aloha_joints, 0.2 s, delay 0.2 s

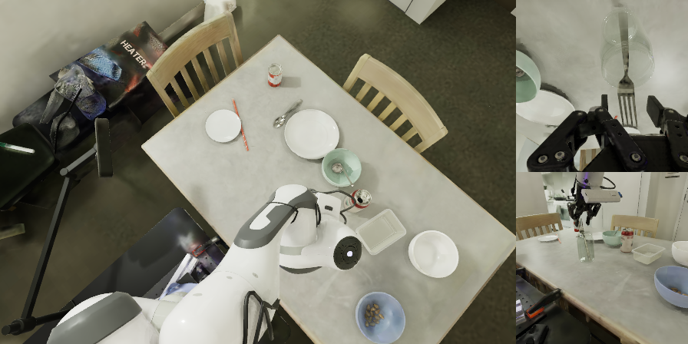R joints 39 -8 -51 -150 33 142 -114, 437 -17 174, 13 41 -90, -96 29 -1, 51. Camera 259 -50 1107, 19 20 -96, 73 -69 -1
[0.682, -0.142, -0.895, -2.613, 0.576, 2.482, -1.986, 0.58]

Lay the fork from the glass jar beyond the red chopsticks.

[0.719, -0.082, -0.907, -2.614, 0.678, 2.500, -2.060, 0.58]
